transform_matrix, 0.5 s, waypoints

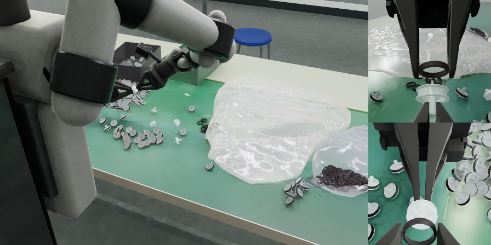R 460 56 138, -18 77 -62, 97 23 0, 24. L 452 95 114, 24 -97 7, -97 -24 -1, 4. Camera -441 -506 692, 76 34 -55, 41 -91 0
right matrix: -0.143 0.973 -0.183 0.460 0.600 0.232 0.765 0.056 0.787 -0.001 -0.617 0.138; gripper: 0.024
left matrix: -0.022 -0.971 0.237 0.452 0.067 -0.238 -0.969 0.095 0.997 -0.005 0.071 0.114; gripper: 0.004

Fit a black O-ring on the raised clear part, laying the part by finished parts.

right matrix: -0.149 0.972 -0.183 0.458 0.602 0.236 0.763 0.064 0.784 0.003 -0.621 0.133; gripper: 0.014
left matrix: -0.022 -0.971 0.237 0.452 0.066 -0.238 -0.969 0.095 0.998 -0.006 0.069 0.114; gripper: 0.000
